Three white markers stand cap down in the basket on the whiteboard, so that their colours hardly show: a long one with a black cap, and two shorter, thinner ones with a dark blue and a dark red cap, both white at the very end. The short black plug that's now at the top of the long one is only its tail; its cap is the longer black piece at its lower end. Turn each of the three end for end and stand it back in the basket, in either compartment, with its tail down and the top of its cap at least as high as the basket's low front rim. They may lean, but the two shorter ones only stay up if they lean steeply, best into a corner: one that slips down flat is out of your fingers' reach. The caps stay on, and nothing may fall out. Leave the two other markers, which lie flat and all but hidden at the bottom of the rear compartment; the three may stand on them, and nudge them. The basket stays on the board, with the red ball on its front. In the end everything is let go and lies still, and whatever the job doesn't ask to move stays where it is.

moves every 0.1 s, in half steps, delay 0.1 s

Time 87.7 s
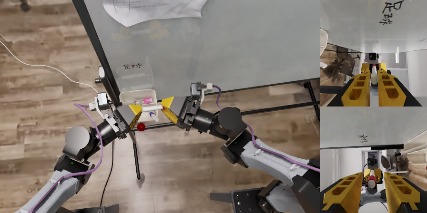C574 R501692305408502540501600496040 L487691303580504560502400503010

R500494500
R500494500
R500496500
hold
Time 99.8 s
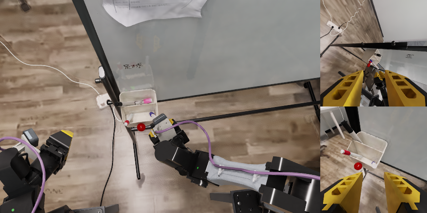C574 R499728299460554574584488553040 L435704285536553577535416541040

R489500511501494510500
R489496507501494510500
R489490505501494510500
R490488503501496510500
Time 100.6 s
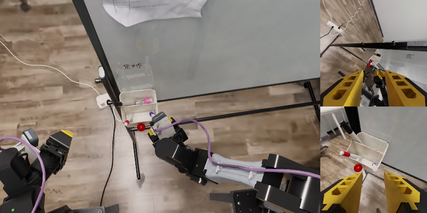C574 R498729301458553574583490554040 L435704285536553577535416541040

R498496500
hold
R504502498
R504502498
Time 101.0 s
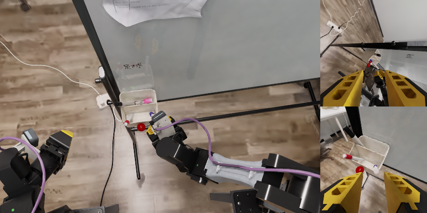C574 R497729301456552573583492555040 L435704285536553577535416541040

R504500500
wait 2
R499506510
R496510518
R494514521502500500500
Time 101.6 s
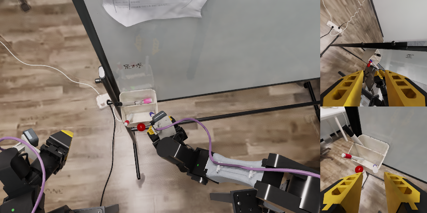C574 R498729302457552574584492554040 L435704285536553577535416541040

R490518519
R486518515
R484512514504498500500
R482510516
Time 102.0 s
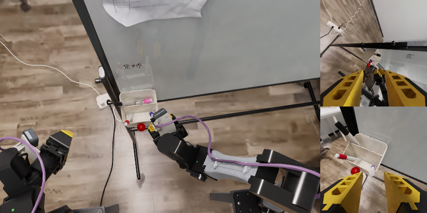C574 R498732304457552574584491554040 L435704285536553577535416541040

R482508518
R484506518
R482500514
R481494510
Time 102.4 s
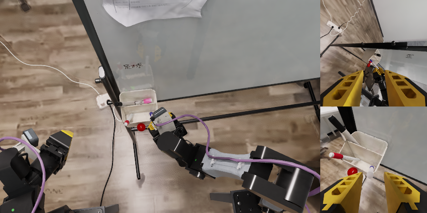C574 R498734306458552575584490554040 L435704285536553577535416541040

R481494508
R481494508
R481494508
R483494506
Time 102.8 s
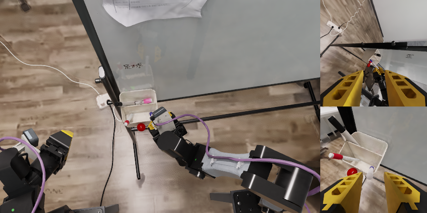C574 R498734306457551575583490554040 L435704285536553577535416541040

R485494506
R492494503
R494498501
hold
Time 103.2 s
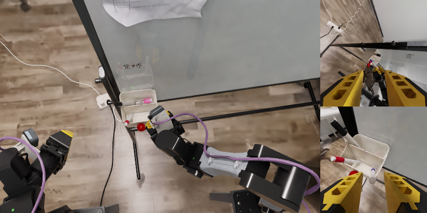C574 R496733307457550575583491555040 L435704285536553577535416541040

hold
hold
hold
hold
R500500500500500500460
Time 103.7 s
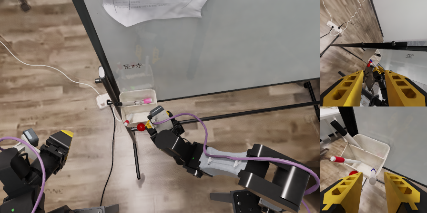C574 R496733307457550575583491555040 L435704285536553577535416541040

R500500500500500500460
R500500500500500500482
R500500500500500500490
R500500500500500500490
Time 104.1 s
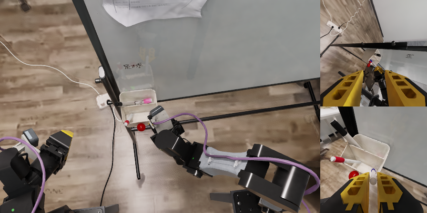C574 R496733307457550575583491555011 L435704285536553577535416541040

R500500500500500500490
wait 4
R500476496
R501454492
R502426486
R506400483
R506398481
R510404479494502503490
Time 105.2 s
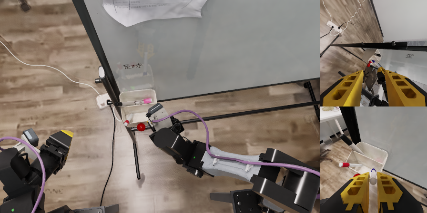C574 R494721306454548575583492555011 L435704285536553577535416541040

R521416478488504503490
R525434477486504502490
R525450479478502516490
R524470483471500527490
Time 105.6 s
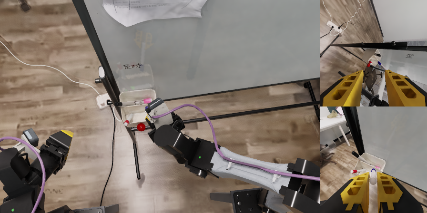C574 R494709305453548574583497555011 L435704285536553577535416541040

R522482486466500536490
R523482491463500542490
R522486484461498546490
R520488480460496548490
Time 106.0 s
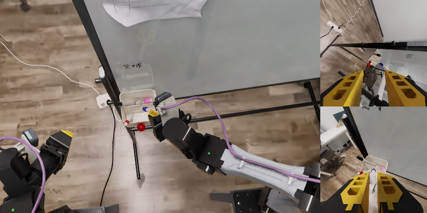C574 R496706306444549567582520554011 L435704285536553577535416541040

R516484480460496550490
R512476481462496554490
R510470483463496556490
R508466483463496558490
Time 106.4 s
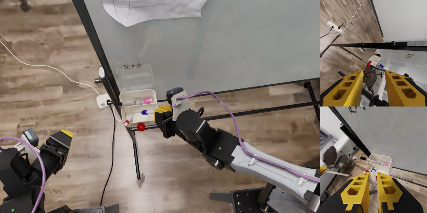C574 R499705306435548558576545547011 L435704285536553577535416541040

R508464483463496558490
R506462483465494558490
R506458483465494558490 L516496504502504496500
R506456483465494558490 L531490508507508493500
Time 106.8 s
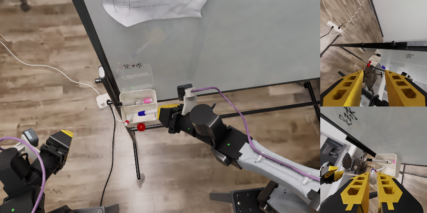C574 R500703306425541551562569537011 L435704286536553577535416541040

R506454481467494559490 L557482516512514483500
R506454481469494557490 L574478522517518478500
R506458481477494546490 L562488519512514479500
R506456483479494546490 L564488521513514477500
